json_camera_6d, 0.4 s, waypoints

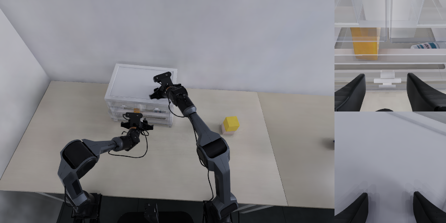R -32 -111 984, -35 -21 91, 89 -36 26, 50. L -147 45 1040, 6 -38 92, 100 9 -2, 46. Camera 1016, 3 -53 -84
{"right": {"position": [-0.032, -0.111, 0.984], "rotation": [-0.280, -0.908, -0.312, 0.894, -0.365, 0.261], "gripper": 0.050}, "left": {"position": [-0.147, 0.045, 1.040], "rotation": [0.078, -0.918, -0.388, 0.995, 0.094, -0.022], "gripper": 0.046}}

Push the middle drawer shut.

{"right": {"position": [-0.033, -0.101, 0.994], "rotation": [-0.294, -0.914, -0.280, 0.893, -0.367, 0.259], "gripper": 0.050}, "left": {"position": [-0.143, 0.030, 1.049], "rotation": [0.084, -0.918, -0.388, 0.994, 0.103, -0.029], "gripper": 0.047}}
